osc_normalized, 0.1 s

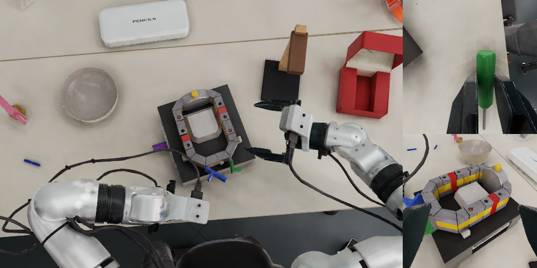R 286 -103 151, 34 89 -32, 93 -36 -1, 82. L 161 85 18, -4 -8 -100, -97 25 2, 15. Camera 93 22 938, 24 -3 -97, -12 -99 0

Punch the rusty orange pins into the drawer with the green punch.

[0.000, 0.000, 0.000, 0.000, 0.000, 0.000, -1.00, 0.003, 0.001, 0.001, 0.000, 0.000, 0.000, 0.32]
